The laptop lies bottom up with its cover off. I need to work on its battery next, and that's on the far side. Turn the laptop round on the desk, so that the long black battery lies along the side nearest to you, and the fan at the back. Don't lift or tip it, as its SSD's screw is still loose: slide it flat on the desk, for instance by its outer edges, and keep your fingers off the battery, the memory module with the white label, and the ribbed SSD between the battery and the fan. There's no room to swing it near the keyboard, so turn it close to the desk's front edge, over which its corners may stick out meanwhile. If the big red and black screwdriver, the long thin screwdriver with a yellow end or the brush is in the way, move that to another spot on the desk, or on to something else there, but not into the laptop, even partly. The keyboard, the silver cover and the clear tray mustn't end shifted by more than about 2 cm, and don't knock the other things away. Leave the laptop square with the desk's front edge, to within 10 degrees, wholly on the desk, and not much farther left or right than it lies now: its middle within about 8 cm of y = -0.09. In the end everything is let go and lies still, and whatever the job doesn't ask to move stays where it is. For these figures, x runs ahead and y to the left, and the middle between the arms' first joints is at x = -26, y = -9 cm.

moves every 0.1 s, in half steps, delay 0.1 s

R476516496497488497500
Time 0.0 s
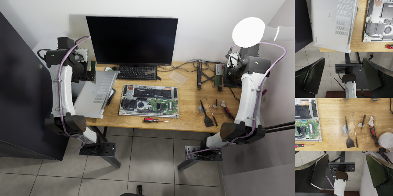C559 R596659365501588548600502494087 L421660374503590544600498496087

R449532490495476494500
R441536488494472492500
R438530485498468490493
R440524486503466488493
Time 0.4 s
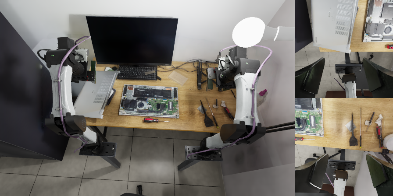C559 R588666364496591541600502506086 L421660374503590544600498496087

R445522486503470488495
R443526487501468488500
R444528489501468488500
R448526489501470488500
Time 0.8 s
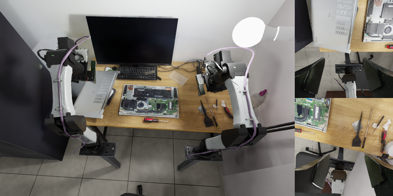C559 R578672362492593537597499524081 L421660374503590544600498496087

R446528488501468488493
R443530487501468488493
R448526487502470490500
R446528488500468491500
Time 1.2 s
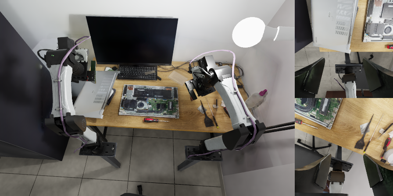C559 R567678360490594531591496541074 L421660374503590544600498496087

R444532489499468489500
R447532490499470489500
R443540491497468488493
R442546494494468487493
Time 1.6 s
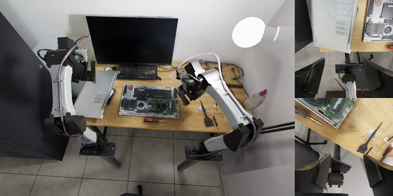C559 R557683357488595529582493557073 L421660374503590544600498496087

R446544494494470487500
R443546491492468488500
R440546490494466487500
R447544490495468489500
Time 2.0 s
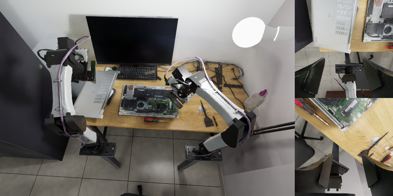C559 R547689356488597523571492570068 L421660374503590544600498496087

R444548489494466487493
R442550489492466488493
R445544490492468488500
R442546489492466488500
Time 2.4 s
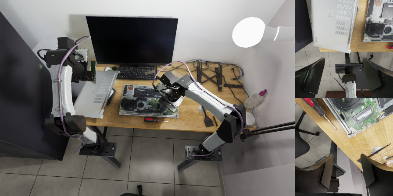C559 R537696353489598517557492582062 L421660374503590544600498496087

R438542489493464490500
R439534493496466491500
R433532494495464494493
R429532493495462494493
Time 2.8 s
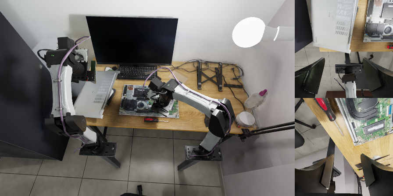C559 R528705351493599510542494591060 L421660374503590544600498496087

R435528493495466494500
R431534490492464493500
R435534488492466493500
R438532489492466493500
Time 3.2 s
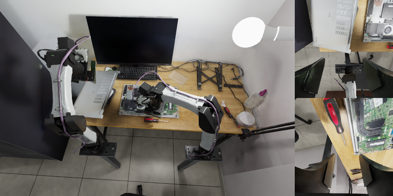C559 R518711351495600507526495597055 L421660374503590544600498496087

R459520488493474494500
R465516487493478494493
R470512488492480497493
R467514487491482495500
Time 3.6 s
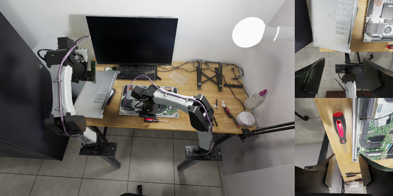C559 R510715350497600505514495599051 L421660374503590544600498496087

R475516483490482493500
R481514482490484493500
R486510480490486493500
R486508480490488493500
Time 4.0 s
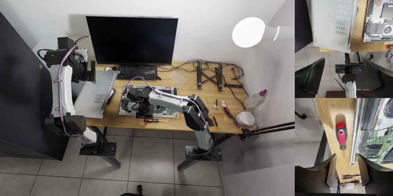C559 R506717350498600505507495600049 L421660374503590544600498496087

R486508480489488494500
R488510479489488494500
R496508478488490492500
R501504479490492492500
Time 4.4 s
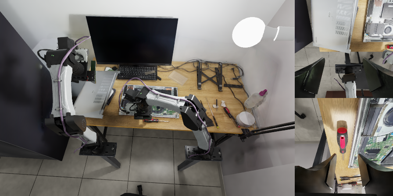C559 R503719350497600504503496600049 L421660374503590544600498496087

R504502480490494493500
R506500480490494493500
R508500479490496492500
R508500479490496493500
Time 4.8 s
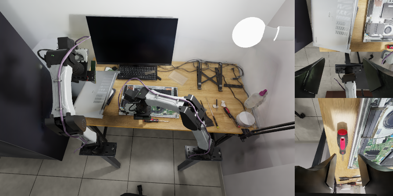C559 R502719350497600504501496600049 L421660374503590544600498496087

R509500481490496493500
R508502485493498494500
R507502490496498495500
R503500497
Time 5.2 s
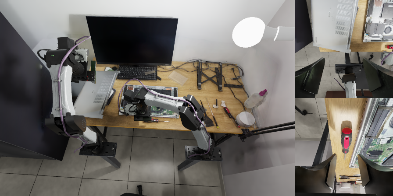C559 R503719348500600500499500600049 L421660374503590544600498496087

hold
hold
hold
hold
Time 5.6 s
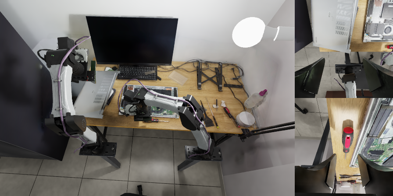C559 R503719347501600499499501600049 L421660374503590544600498496087

hold
R502524504500504500494
R501542506500504500494
R501556506500506500500
R501552506
R499548507502506504500
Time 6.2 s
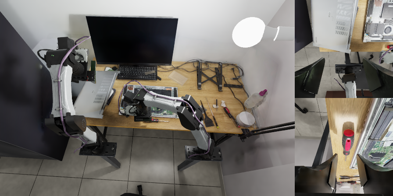C559 R504723347502600499499501600043 L421660374503590544600498496087

R498542510503506505500
R498542510503506505500
R498538510502506504500
R497536508502506504500
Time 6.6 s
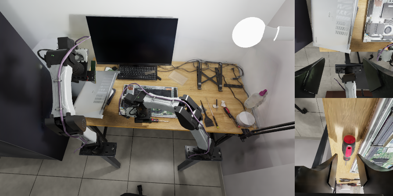C559 R504727347502600499499501600043 L421660374503590544600498496087

R499536507502506504500
R503536505501506502500
R503536505501506502500
R503530505501506502500
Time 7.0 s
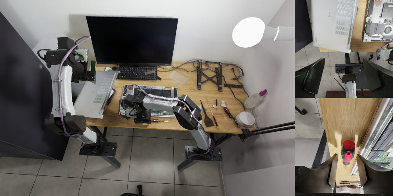C559 R503730348501600499499501600043 L421660374503590544600498496087

R503524505501506502500
R503518505501506502500
R503518505501506502500
R503518505501506502500
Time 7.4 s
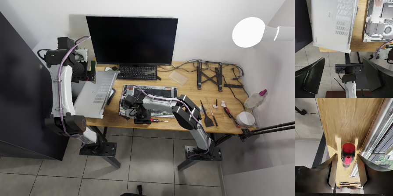C559 R503731348501600499499501600043 L421660374503590544600498496087

R502516504501506502500
R503514503
R502508504
R502504504
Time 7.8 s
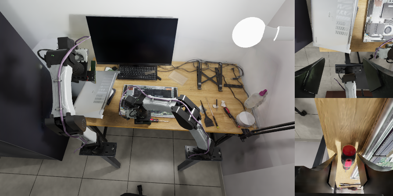C559 R503733347501600499500501600043 L421660374503590544600498496087

hold
hold
hold
hold
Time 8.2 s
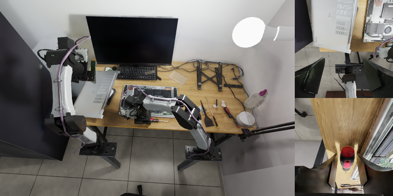C559 R503734348500600499501501600043 L421660374503590544600498496087

hold
R502500499500500500460
R502500499500500500460
R502498499500500500472
R500498500500500500472
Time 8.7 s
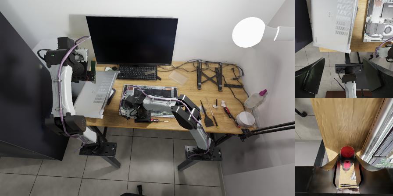C559 R503734348500600499501501600029 L421660374503590544600498496087

R500498500500500500472
R500490500
R502480499
R505446502
R510410507
R532404522
R553408537
R561420536
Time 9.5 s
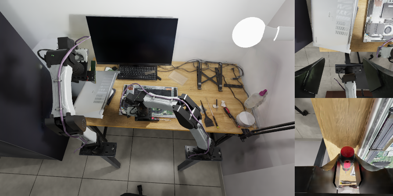C559 R505729350502600498504502600029 L421660374503590544600498496087

R570432538503494503490
R575446533503490501490
R568454528502488499490
R570456536503488501490
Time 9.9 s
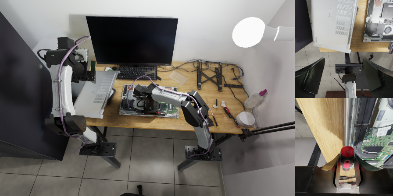C559 R516724357501600498506502600029 L421660374503590544600498496087

R571456540503488503490
R567456535503488503490
R567456540505488502490
R565458540506488504490
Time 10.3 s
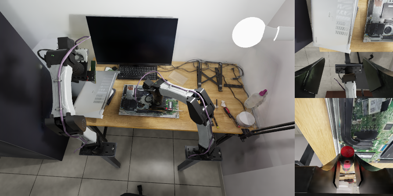C559 R527723364502600497506503600029 L421660374503590544600498496087

R562460533505488502490
R567462540505488502490
R567462544506488504490
R562462538505488502490
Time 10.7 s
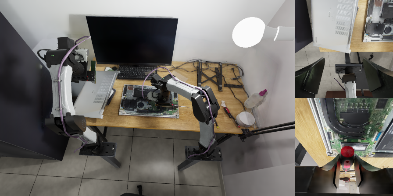C559 R537722370501600497505503600029 L421660374503590544600498496087

R564462539505488502490
R565462540505488502490
R561462536507488501490
R565462540507488501490
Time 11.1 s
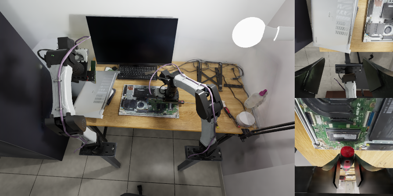C559 R548723377501600496505504600029 L421660374503590544600498496087

R565464545507488501490
R557464542507488501490
R562466548507488501490
R562468553507486501490
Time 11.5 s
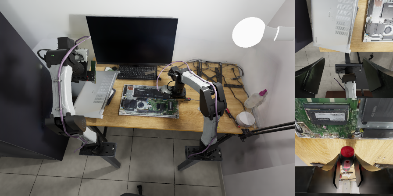C559 R559722383500600497505503600029 L421660374503590544600498496087

R556474549504488500490
R559484547502488499490
R561494546499488498490
R556494540498488496490
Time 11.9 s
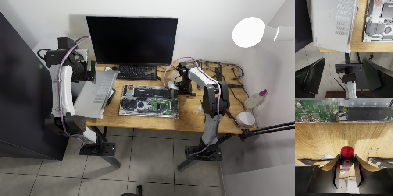C559 R569721391499600500504500600029 L421660374503590544600498496087

R560500543499488498490
R554504541499488498490
R551508538499488498490
R533502529499490498490
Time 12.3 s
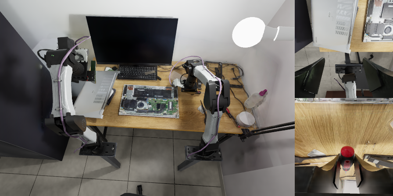C559 R579724396499600499503501600029 L421660374503590544600498496087

R514506520502490499490
R501510517504490498490
R499514516504492498490
R498522514504492498490
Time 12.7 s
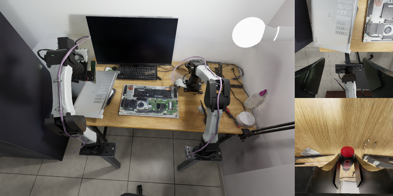C559 R582727398500600498502502600029 L421660374503590544600498496087

R498524510502494499490
R499522507502494499490
R498518510502494499490
R498518510504494498490
